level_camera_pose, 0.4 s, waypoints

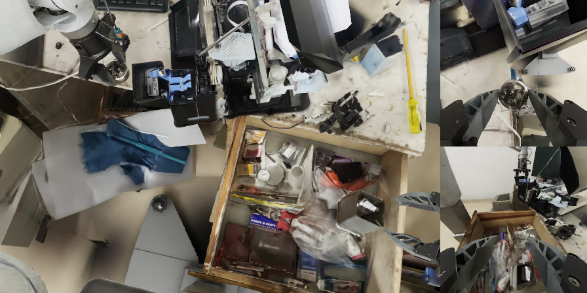R 317 652 81, -79 47 39, 44 -1 90, 55. L -227 696 405, 16 99 -5, -28 -1 -96, 48. Camera 786, 0 95 31, 100 0 0
R579663270421547539544499590055 L443674351516599495472499404048

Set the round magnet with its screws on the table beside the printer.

L441688368516598494466500406038
